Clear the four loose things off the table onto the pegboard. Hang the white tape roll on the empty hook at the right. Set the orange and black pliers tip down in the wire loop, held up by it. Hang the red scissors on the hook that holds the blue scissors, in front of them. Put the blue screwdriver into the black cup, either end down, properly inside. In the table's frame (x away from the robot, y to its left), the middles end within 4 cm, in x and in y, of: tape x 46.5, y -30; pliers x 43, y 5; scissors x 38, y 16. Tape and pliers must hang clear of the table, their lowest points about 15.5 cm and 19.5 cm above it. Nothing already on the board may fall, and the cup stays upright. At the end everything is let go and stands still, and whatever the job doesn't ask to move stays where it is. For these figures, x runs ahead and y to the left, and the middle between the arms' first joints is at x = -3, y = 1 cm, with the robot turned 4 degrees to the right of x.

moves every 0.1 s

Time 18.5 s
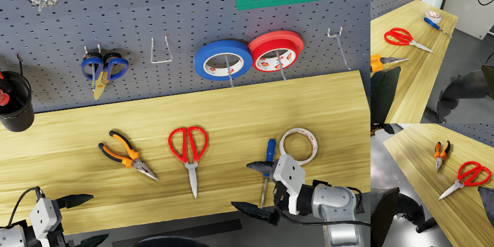C574 R525725285412538527540530587082e564699229 L461731272589527536543471415082e431699216

Le489490502
Le479480505
Le473472510
L503499500e476472515
L502500499e479473520
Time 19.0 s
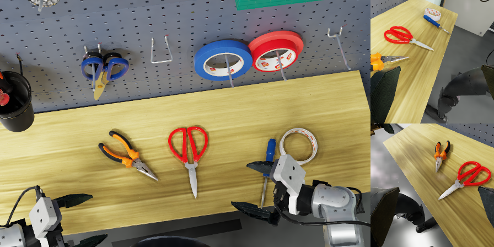C574 R525725285412538527540530587082e564699229 L461731272590528535542472414082e423691219

hold
L498501499
L496501501
L494500503
L496500502
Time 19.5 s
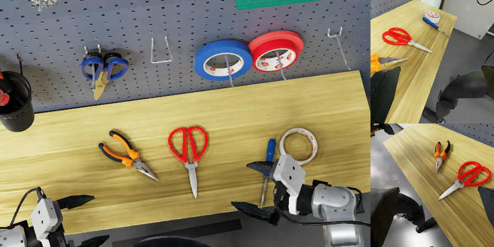C574 R525725285412538527540530587082e564699229 L461731271590527535543471414082e421688222

L498500502
hold
hold
hold
hold
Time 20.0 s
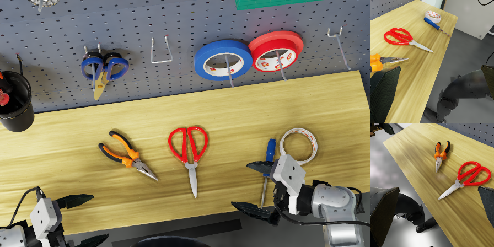C574 R525725285412538527540530587082e564699229 L461731272589527536543471415082e421688223

L501503506496493502500
L503505513492486504500
L506506516489482505495
L507507516488481505495
L507508515488481505494
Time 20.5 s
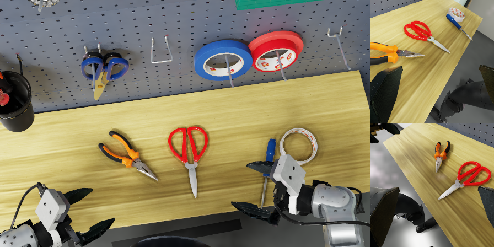C574 R525725285412538527540530587082e564699229 L461733278577538551563466430077e420685222

L507508514488481505500
L507507514488481505500
L507507513487480505500
L507506513488481505495
L507506512488481505495
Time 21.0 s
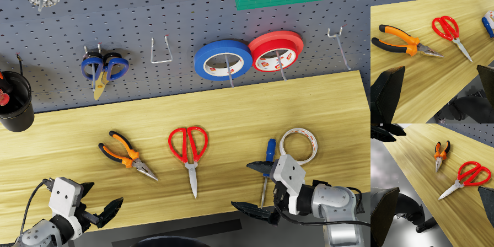C574 R525725285412538527540530587082e564699229 L463737285554555564584464460072e420686224

L508507512488481505494
L508507511488481505500
L507507511488481505500
L507507510488481505500
L507507510487481505495
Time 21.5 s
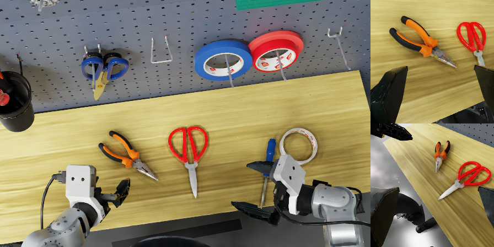C574 R525725285412538527540530587082e564699229 L465740291528569567594468494066e424693229

L507507510487482505495
L506507510488482505495
L504508510488481506500
L504508511488481506500
L504507511488481506500
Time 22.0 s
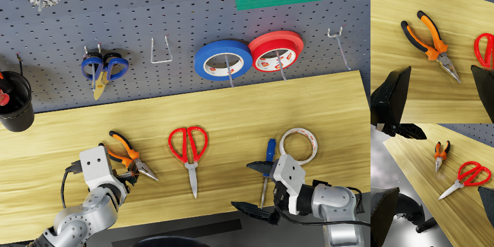C574 R525725285412538527540530587082e564699229 L467742296506580559594476523061e432701237

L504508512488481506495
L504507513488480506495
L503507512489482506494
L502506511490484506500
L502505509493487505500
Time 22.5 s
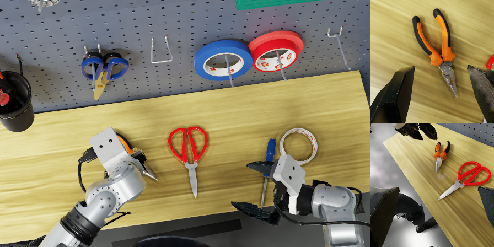C574 R525725285412538527540530587082e564699229 L468746302482589542584492554053e445705249

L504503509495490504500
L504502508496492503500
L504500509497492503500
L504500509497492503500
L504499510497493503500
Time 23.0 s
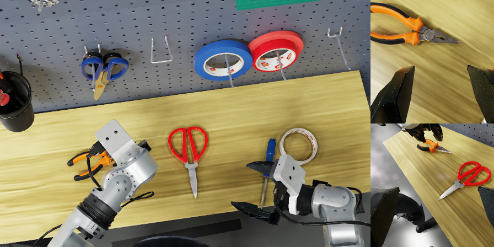C574 R525725285412538527540530587082e564699229 L469748304474591531576500565053e452704254

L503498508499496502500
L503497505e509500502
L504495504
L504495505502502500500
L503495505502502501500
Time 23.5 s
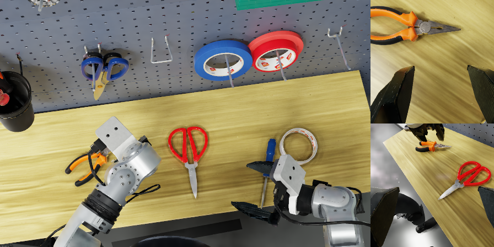C574 R525725285412538527540530587082e564699229 L469748305471592527573503569053e455704255

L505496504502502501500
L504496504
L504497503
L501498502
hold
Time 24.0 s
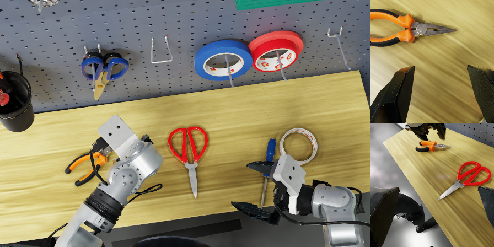C574 R525725285412538527540530587082e564699229 L470747305471591529574502568053e455704255

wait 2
L498501501501494495500
L496502502502487492500
L493503503502481488500
L492505502501479488500
L491506500500479488500
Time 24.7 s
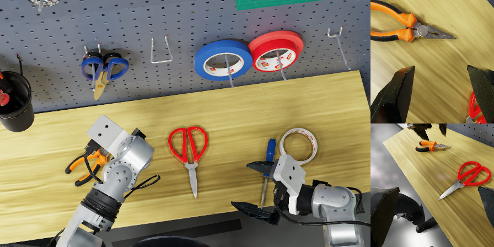C574 R525725285412538527540530587082e564699229 L468747307475593527561493579053e456704255

L492507500500479488500
L492506500501479488500
L492507500501479487500
L492506500501479487495
L492506500501479488495
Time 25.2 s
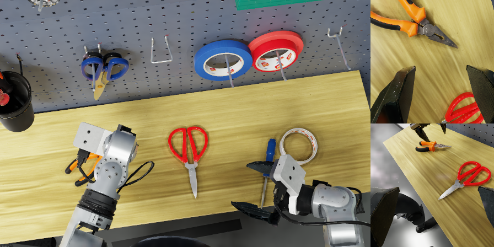C574 R525725285412538527540530587082e564699229 L465749309485596523530482594050e457705254

L493506500500479488500
L493506500500479488500
L492506500500479488500e508503497
L493505501501479488500e509503498
L491505501501479489500
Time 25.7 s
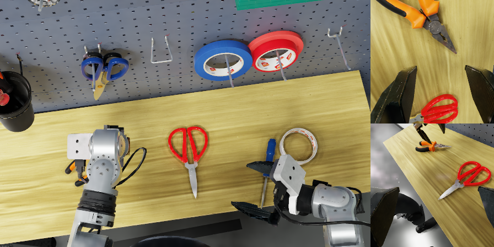C574 R525725285412538527540530587082e564699229 L464751309497598521497479598049e459706254

L488505501501479490500
L491505501501480489500
L494504502502480488500
L494504503502480488500
L494504503502480488500
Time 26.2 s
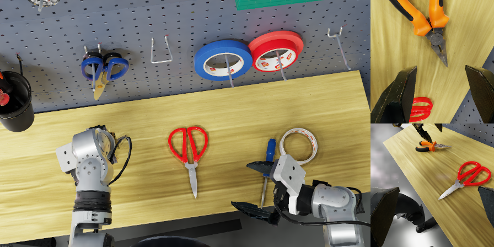C574 R525725285412538527540530587082e564699229 L460752311506597524464480591049e461706254

L494504503501481489500e509498503
L494504502501482489500e510498503
L494504500500487493500
L491504500501487494500
L494503502501486493500
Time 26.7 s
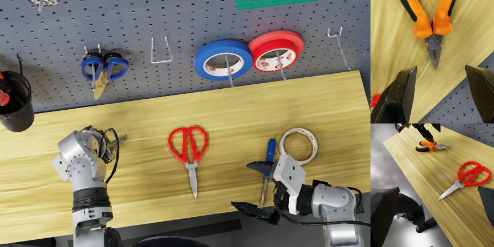C574 R525725285412538527540530587082e564699229 L457753312513595528440485579049e463705255

L497502502501489493500
L499502501500494496500
Le504499502
hold
hold
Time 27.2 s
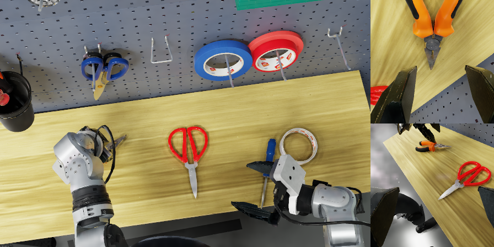C574 R525725285412538527540530587082e564699229 L457754312516594529433489573049e464705256

hold
hold
hold
hold
hold
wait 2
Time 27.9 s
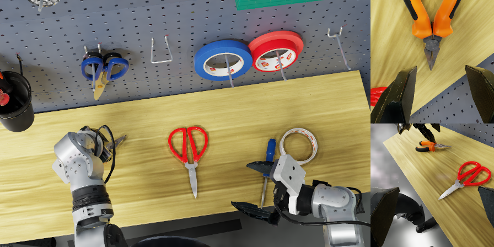C574 R525725285412538527540530587082e564699229 L457754312516594529434488574049e464704256

L502515500499501499495
L504530500499503498495
L504533500499502498500
L504528499
L503516500500500499495
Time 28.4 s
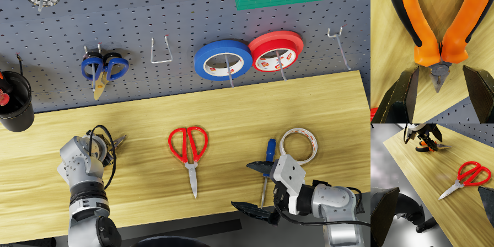C574 R525725285412538527540530587082e564699229 L457764312516595527436489576043e461703258

L502507500500500499495
hold
hold
hold
hold
L500500501500499499461
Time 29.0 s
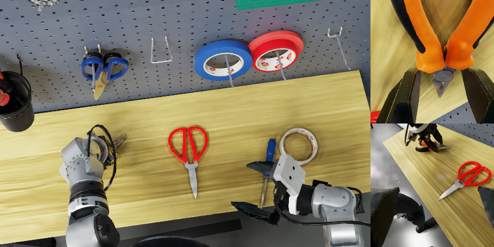C574 R525725285412538527540530587082e564699229 L458765312517595527436490576032e461702259

L499500501500499499461
L499500501500500500475
L499500500500500500480
L499500500500500501480
L499500500500500500480
L500483498499502502490
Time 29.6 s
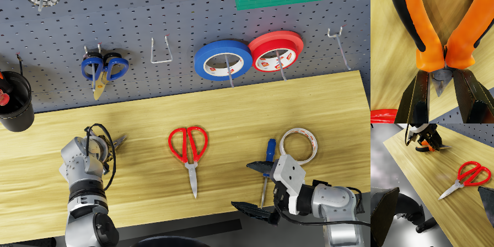C574 R525725285412538527540530587082e564699229 L458765312518595526436491576021e461702259

L502465497499503502490
L503450494497508507490e523509487
L505443493496512510490e520504493
L501462492497509509490
L497480497499504506490
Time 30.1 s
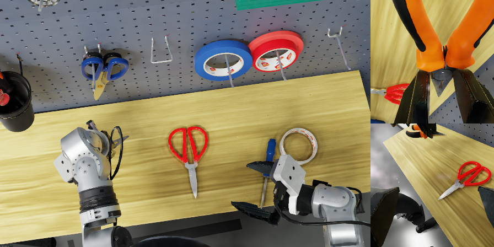C574 R525725285412538527540530587082e564699229 L460749308513597520445490583021e467705255

L499495499
L502498500
L502498501
L501498501
L501498501
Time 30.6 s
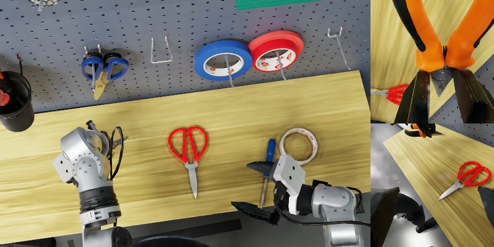C574 R525725285412538527540530587082e564699229 L460748308513597519446491584021e467705255

L501498501
L501499501
hold
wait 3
L497497497501507505490
L494494492501514509490
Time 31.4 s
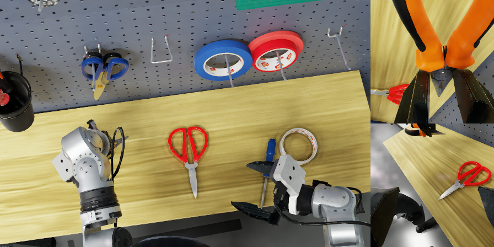C574 R525725285412538527540530587082e564699229 L460747308511597519450489586021e467705254

L492493489501519513490
L490492489501520514490
L491492490502520514490
L491492490502520514490
L492493489501520514490
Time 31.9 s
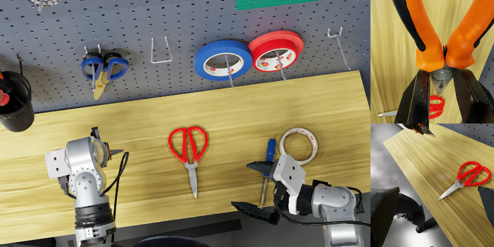C574 R525725285412538527540530587082e564699229 L456744303498598521480479596021e464708248

L492493490501520515490
L492494490501520514490
L492494490501520514490
L492494489501520514490
L493494489501520514490
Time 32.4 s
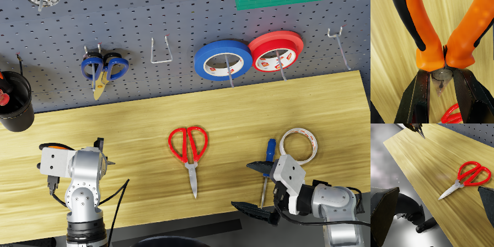C574 R525725285412538527540530587082e564699229 L452741299483595527514476596021e459711243

L493494489501520513490
L493494490501520513490
L493494490501520513490
L493494490501519513490
L494493491501519513490
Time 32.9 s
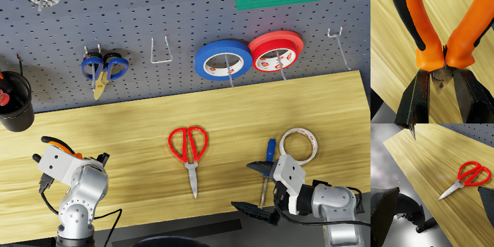C574 R525725285412538527540530587082e564699229 L450738296473589536548480586021e453711237

L494492491501519513490
L495491492502519513490
L496491493502519512490e489499487
L497490495503519512490e489498489
L497488495503518513490
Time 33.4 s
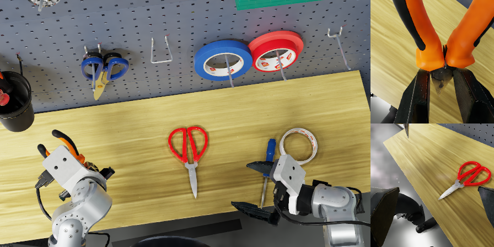C574 R525725285412538527540530587082e564699229 L450734294471583548572487568021e448711233

L497486497504517514490
L500484499504518513490
L503481502505518513490
L505480504506518512490
L513475510507517511490
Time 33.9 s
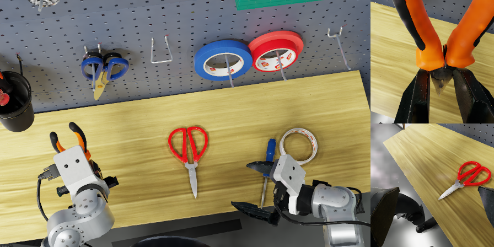C574 R525725285412538527540530587082e564699229 L452725296472570565591499540021e442708234

L517469516509517510490
L525464524511516508490
L527463528511514506490
L532463533511511503490
L532466534509509502490
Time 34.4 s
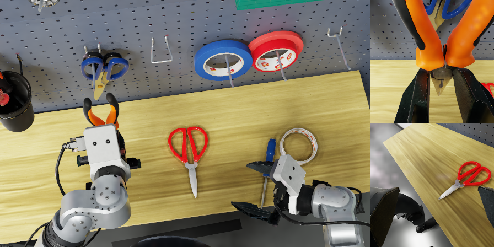C574 R525725285412538527540530587082e564699229 L467707309486553584599502516021e445704249

L532468535509508501490
L530468536509507501490
L530467537510506500490
L530466538510506500490
L516480525506503500490
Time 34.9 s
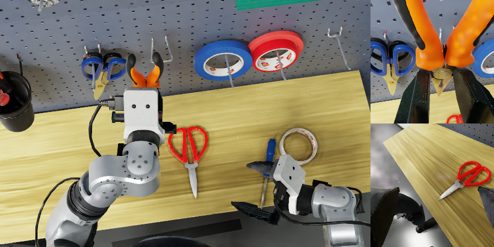C574 R525725285412538527540530587082e564699229 L485691323499538593600502500021e453696264

L502493514
L493502505499497498490
L492500504499496498490
L492499503499496498490
L492499503499497498490
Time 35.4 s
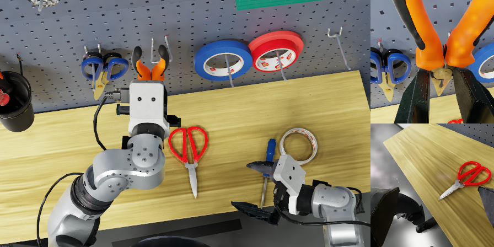C574 R525725285412538527540530587082e564699229 L485690325499537593600503500021e454695265

L495498502500498498490
L497499501
hold
hold
hold
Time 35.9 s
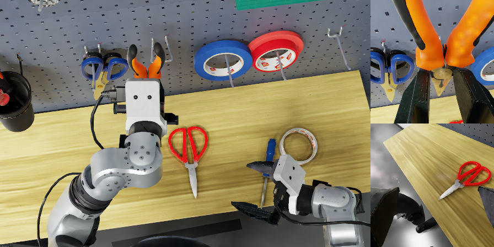C574 R525725285412538527540530587082e564699229 L484690326498537593600502501021e455694266

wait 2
L505494512
L511487525501499499490
L509489522
L508492524
L507491528
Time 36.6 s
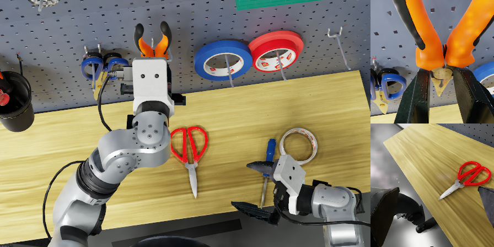C574 R525725285412538527540530587082e564699229 L488686334498537593600500502021e458690270

L505492533501499500490
L499501532
L497512521
L498515511
L500509504
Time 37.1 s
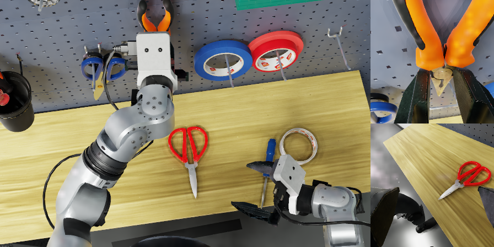C574 R525725285412538527540530587082e564699229 L488689343497538593600500503021e460685272

L501509501
L502508500
L502510499
L503504500
L503502500
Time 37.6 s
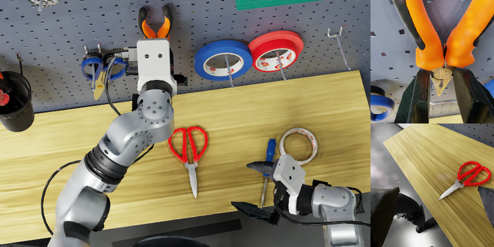C574 R525725285412538527540530587082e564699229 L488694343497538593600500504021e459688271

L503502499
L503505498
L503505498
L504503499
L504500499
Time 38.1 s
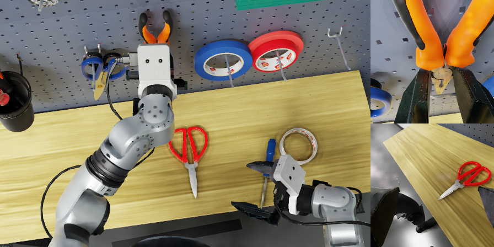C574 R525725285412538527540530587082e564699229 L487698343496538592600501504021e459689270

L504498500502501500540
L504496500501501500540
L504496500501501500534
L503497500501501500515
L503497500
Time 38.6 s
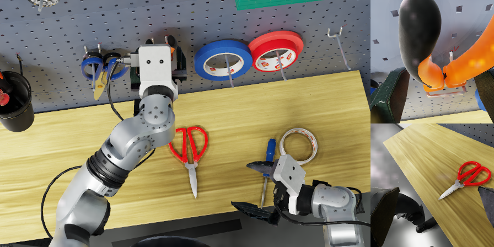C574 R525725285412538527540530587082e564699229 L488698343497537593600500503061e459690270

L502497500
L501498500
hold
hold
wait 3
R505506505498507497500 L501500485
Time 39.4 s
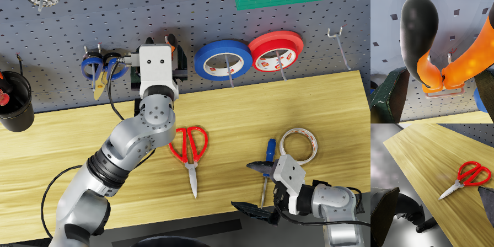C574 R525725286412539528541530586082e564699228 L488697342497536593600501503062e459690269

R510511509496514494500 L502500470
R513515512494519492492 L503500460
R515515513494521491492 L502498458
R515515513494521491491 L503505460498500499500
R515514513494521491495 L506513461495501499500
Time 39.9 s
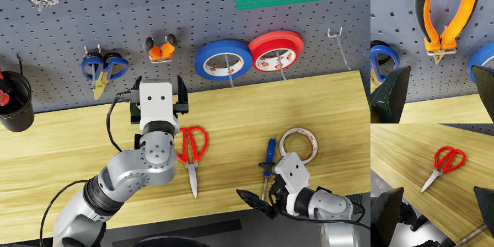C574 R530731290428551546566531569072e563700226 L489697327497537593600501503062e457697263

R510509509496514493500 L505513474495501499500
R510509507496513494500 L508521481492501499500
R511510507496514493500 L509532484489501499500
R509509506496513494500 L508533486489501499500
R510510507496513494492 L508536486488501499496
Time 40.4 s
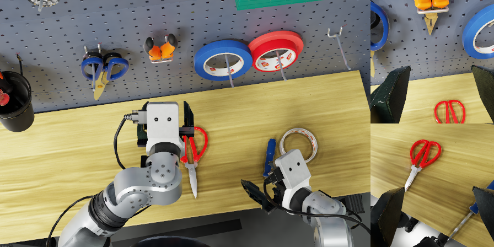C574 R534736294443560556581528552069e560702226 L492706319498546589600500502061e458702258

R512511508496515493492 L510539485487502498500
R510509508497513494500 L509536486488501498500e509511486
R511509508496513493495 L509536486488501498500e509510486
R512510509496515492500 L510538485487501499500
R510509507496513493500 L506535487488501500500
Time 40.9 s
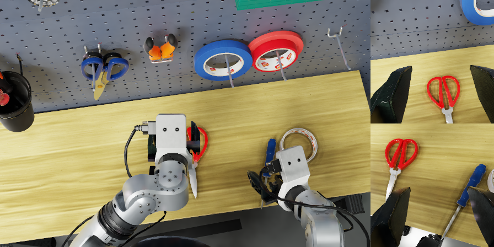C574 R538740297461568562592524532059e556705227 L496720313501560580600498500058e461706254

R511510506496513493500 L509536485488502499495
R513510508495515491500 L510539483487502498495
R510510507496513493500 L510536484488502498500
R512511506495514492492 L510536484488501499500
R514513506495515492492 L511538483487501499500
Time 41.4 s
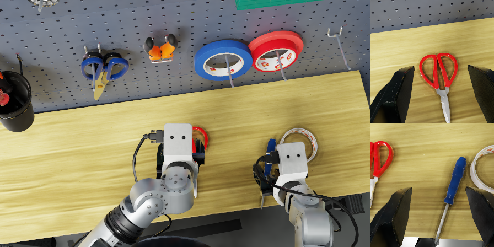C574 R542744300480575563598517512053e551708231 L499733308504572570600496498054e462707251

R511510506496513493495 L510535483488501499500
R511510505496511493495 L508533484489502499500
R510509505496510494500 L508530485490502499500
R508508505496509495500 L508528486491501499500
R507507503497508495500 L507524487492501499500
